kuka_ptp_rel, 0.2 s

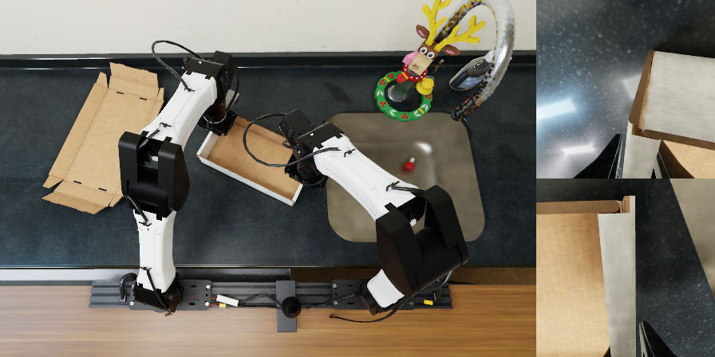R joints 29 107 72 -54 1 56, 294 -92 40, 1 -1 -100, -45 -89 1, 8. L joints -15 136 116 -73 -8 11, 437 155 32, -3 15 -99, -45 -89 -12, 20. Camera 90 1 780, 26 1 -96, 0 -100 -1

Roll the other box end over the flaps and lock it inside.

R: GRIP(0.0)
L: PTP_REL {A1 0.09, A2 -0.41, A3 2.26, A4 -2.38, A5 0.25, A6 0.08}
L: GRIP(20.4)
